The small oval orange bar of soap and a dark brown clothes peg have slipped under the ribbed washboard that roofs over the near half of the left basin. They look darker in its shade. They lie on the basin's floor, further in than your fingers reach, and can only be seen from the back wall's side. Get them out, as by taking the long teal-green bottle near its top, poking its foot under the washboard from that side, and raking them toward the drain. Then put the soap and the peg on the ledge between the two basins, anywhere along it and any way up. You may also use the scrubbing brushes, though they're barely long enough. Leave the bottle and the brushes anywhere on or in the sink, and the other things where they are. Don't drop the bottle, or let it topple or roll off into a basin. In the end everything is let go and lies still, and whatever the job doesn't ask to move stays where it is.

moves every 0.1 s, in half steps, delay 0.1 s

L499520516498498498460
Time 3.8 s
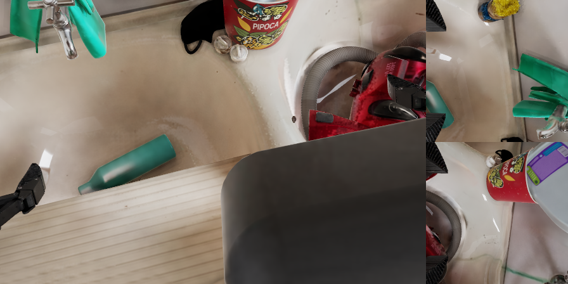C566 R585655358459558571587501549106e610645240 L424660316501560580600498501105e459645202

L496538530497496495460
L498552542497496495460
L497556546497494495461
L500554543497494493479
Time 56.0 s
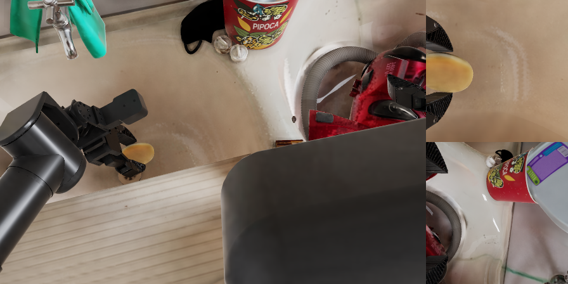C566 R585655358459558571587501549106e610645240 L465723346536592515538500407058e429632259

L593434514507490487490
L592434511507490487490
L590434509504492491490
L588432510503494494490
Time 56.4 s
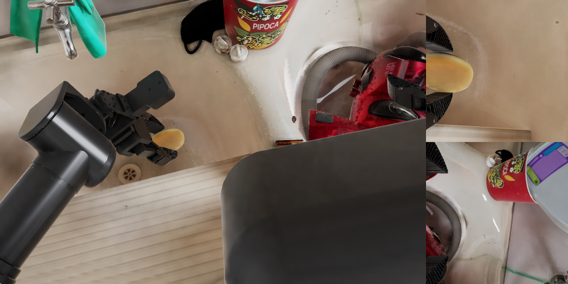C566 R585655358459558571587501549106e610645240 L483711348542588521545500411058e431634258

L587428514502500498490
L585426516501504504490
L585424516498508510490
L585422514495512513490
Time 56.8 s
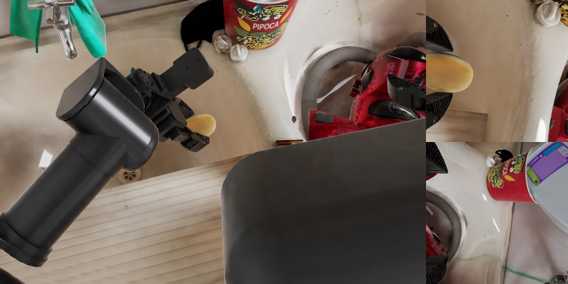C566 R585655358459558571587501549106e610645240 L499698350541589520546499411058e438634266

L582426518495514515490
L582434520497516518490
L574458516497516516490
L570474515497514514490
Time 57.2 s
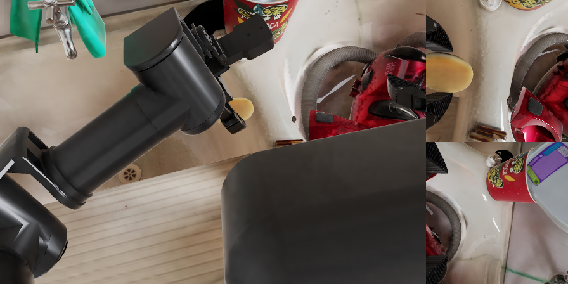C566 R585655358459558571587501549106e610645240 L516684352534593513537499407058e449626284

L551488510496510511490
L551500510498512510490
L551514512498512512490
L542520506499510508490
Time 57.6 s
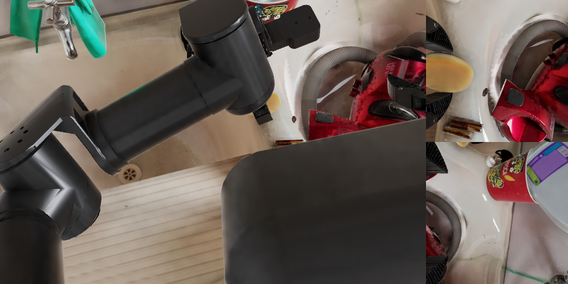C566 R585655358459558571587501549106e610645240 L528683354527596508529500404058e460620293

L523518506499504504490
L505516505
L506510501
L500506500500500500522
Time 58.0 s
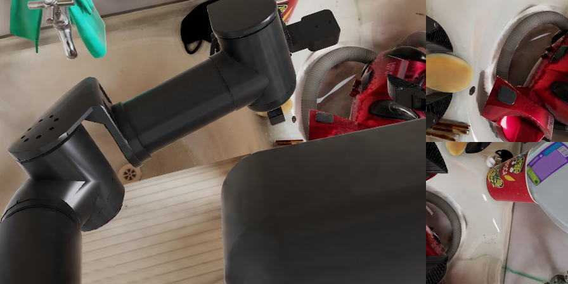C566 R585655358459558571587501549106e610645240 L533686355525597507526500404058e466618295

L500504500500500500522
L500502500500502500519
L500502500500500500509
hold
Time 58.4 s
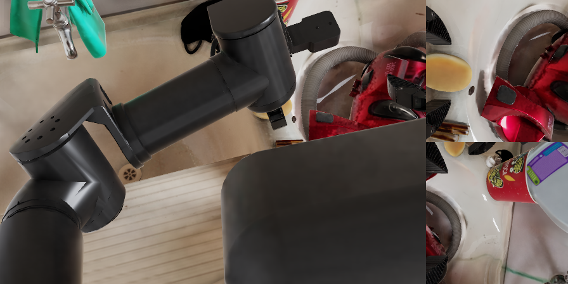C566 R585655358459558571587501549106e610645240 L533686355525597507526500403077e466619295

hold
hold
hold
L496488499
L494474499500500498500
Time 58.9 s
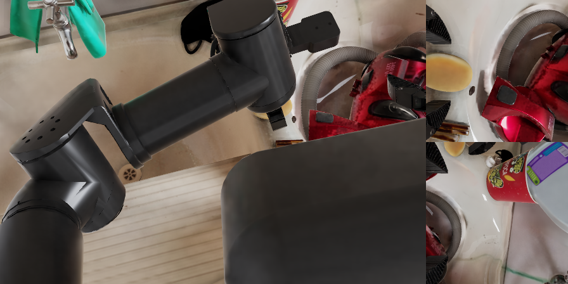C566 R585655358459558571587501549106e610645240 L533686355525597506526500404078e465619295

L486450497504502491500
L480436496505502485500
L472430497506500479500
L474430495507500473500
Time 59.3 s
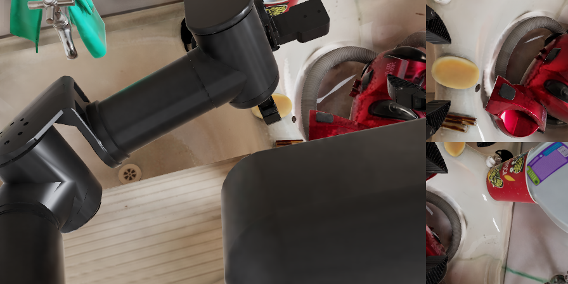C566 R585655358459558571587501549106e610645240 L529677354532594508526500403078e458618294

L481450494506500479500
L489468494505500487500
L499484494501502494500
L500494498
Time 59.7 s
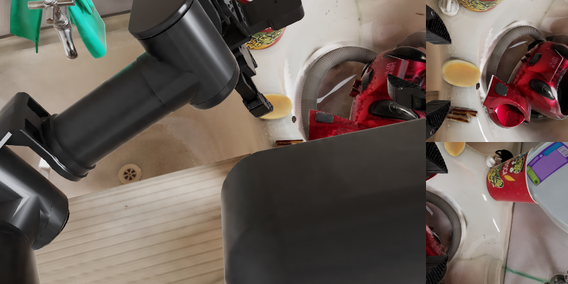C566 R585655358459558571587501549106e610645240 L526668353543589512527500404078e449620289

L504498499
hold
hold
hold
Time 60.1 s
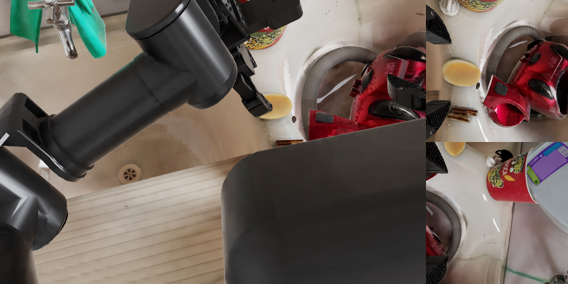C566 R585655358459558571587501549106e610645240 L526668353544589512526500404078e448620289

hold
hold
hold
hold
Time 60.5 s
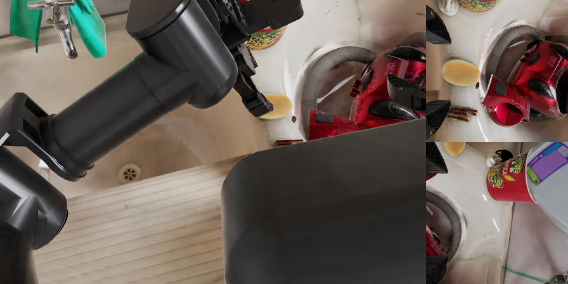C566 R585655358459558571587501549106e610645240 L526668353544589511526500403078e448620289

hold
hold
hold
hold
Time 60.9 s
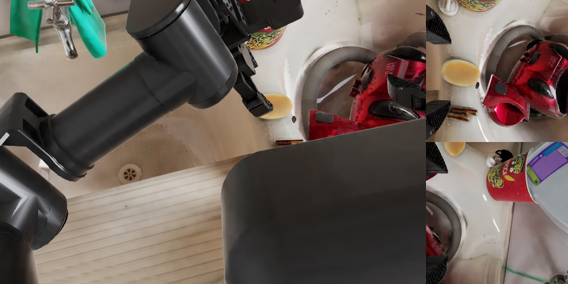C566 R585655358459558571587501549106e610645240 L526668353544589511526500403078e448620289

done
